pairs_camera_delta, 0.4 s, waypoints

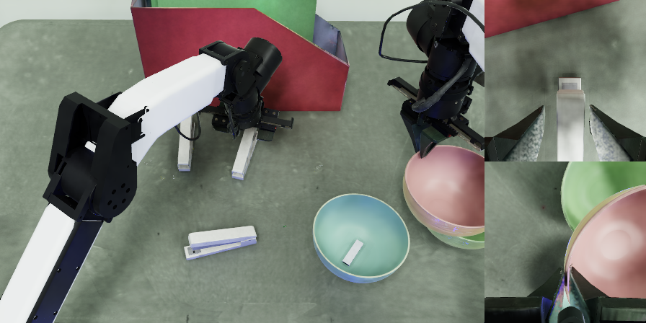R 273 -17 694, 6 69 72, 47 62 -63, 3. L 12 -53 881, 10 33 94, 96 20 -17, 38. Camera 691, 0 -62 -78

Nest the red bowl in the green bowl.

R: position x=+36 y=-5 z=+10 rotation rx=-0.5 ry=-8.7 rz=-11.9 grip=-3 | L: position x=-5 y=-14 z=-40 rotation rx=-2.5 ry=-5.1 rz=-7.6 grip=+4
